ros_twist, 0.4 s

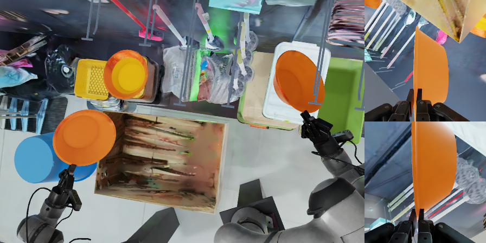R 341 -650 820, 97 23 13, -6 68 -73, 8. L 465 286 879, 67 -75 1, 58 52 -63, 8. Camera 391 -448 1999, 7 20 -98, -34 -91 -21

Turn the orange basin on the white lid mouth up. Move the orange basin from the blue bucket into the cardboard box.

right_twist: {linear: {x: -0.025, y: 0.065, z: -0.121}, angular: {x: -1.12, y: -0.03, z: -0.15}}
right_gripper: {position: 0.000}
left_twist: {linear: {x: -0.057, y: -0.126, z: 0.000}, angular: {x: -0.50, y: 0.97, z: -0.62}}
left_gripper: {position: 0.000}
